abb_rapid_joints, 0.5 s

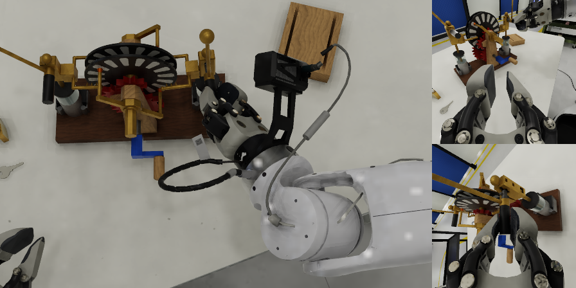R joints -25 -56 -7 -106 56 30 -55, 507 -36 173, 90 21 -37, -12 -71 -70, 15. L joints 90 -27 -57 -91 56 -31 42, 389 231 170, 58 -82 3, -82 -58 0, 16. Camera 204 50 925, 30 -9 -95, -29 -96 0
T_ROB_R: MoveAbsJ [-25.5,-55.6,-7.1,-106.3,56.3,30.4,-54.9], vmax, fine, tool0;
T_ROB_R: g_MoveTo 14.6;
T_ROB_L: MoveAbsJ [90.5,-27.4,-57.1,-90.8,56.1,-31.4,41.7], vmax, fine, tool0;
T_ROB_L: g_MoveTo 16.5;

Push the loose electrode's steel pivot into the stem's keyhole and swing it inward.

T_ROB_R: MoveAbsJ [-25.2,-55.8,-7.1,-105.7,56.4,30.3,-54.3], vmax, fine, tool0;
T_ROB_R: g_MoveTo 0.0;
T_ROB_L: g_MoveTo 16.9;
